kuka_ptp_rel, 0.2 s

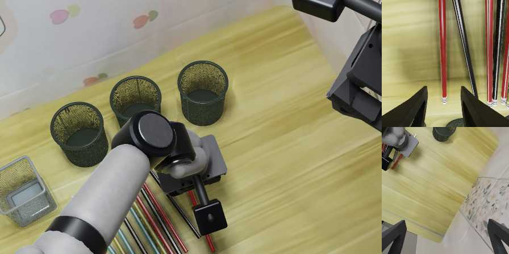R joints -105 54 -79 -105 106 71 12, 397 -150 412, 31 1 -95, 62 -76 20, 89. L joints -51 15 -66 -65 -58 -41 -57, 467 18 50, 7 0 -100, -1 100 0, 36. Camera 189 111 872, 40 -14 -90, -33 -94 0

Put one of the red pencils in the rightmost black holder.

R: GRIP(89.8)
L: PTP_REL {A1 0.45, A2 -0.30, A3 0.04, A4 0.60, A5 -0.69, A6 0.04, A7 0.44}
L: GRIP(36.3)
